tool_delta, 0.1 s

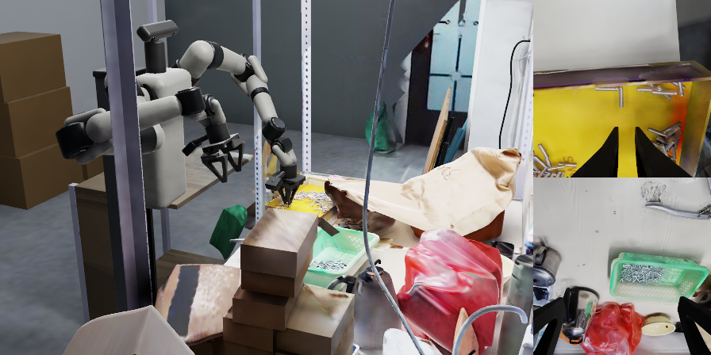R -95 542 1520, 29 95 -12, 35 1 94, 90. L 71 780 1905, -1 100 0, -83 -1 55, 13. Camera 828, 0 34 94, 100 0 0

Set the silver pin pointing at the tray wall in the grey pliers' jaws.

R500500500500500500499 L501497499501500500501
